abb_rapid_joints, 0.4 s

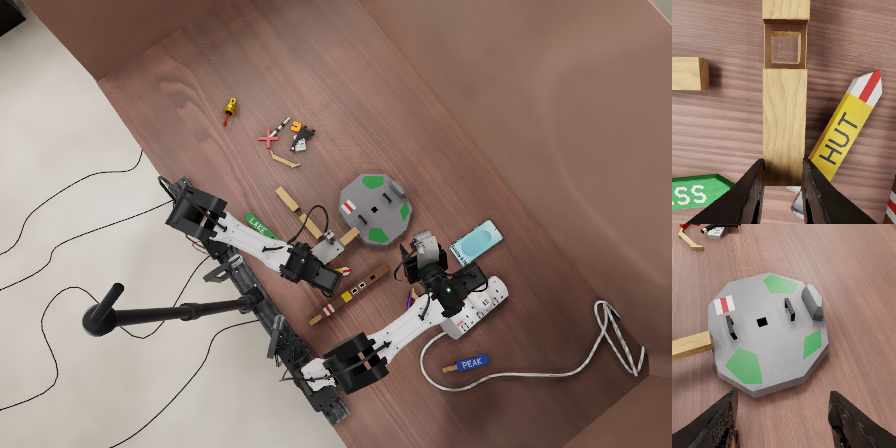R joints -2 112 89 -54 -50 -72, 414 -137 159, 18 76 -63, 97 -25 -3, 49. L joints -62 102 65 -46 -11 -66, 195 -29 58, 23 -1 -97, 10 -99 4, 21. Camera 181 -132 1406, 8 12 -99, 81 -58 0
T_ROB_R: MoveAbsJ [-2.2,111.9,89.0,-54.2,-50.3,-72.3], vmax, fine, tool0;
T_ROB_R: g_MoveTo 49.5;
T_ROB_L: MoveAbsJ [-62.1,102.4,65.3,-46.3,-10.9,-65.7], vmax, fine, tool0;
T_ROB_L: g_MoveTo 21.2;

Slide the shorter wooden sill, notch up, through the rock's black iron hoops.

T_ROB_R: g_MoveTo 49.6;
T_ROB_L: MoveAbsJ [-61.5,102.3,63.3,-45.3,-13.2,-64.8], vmax, fine, tool0;
T_ROB_L: g_MoveTo 11.2;
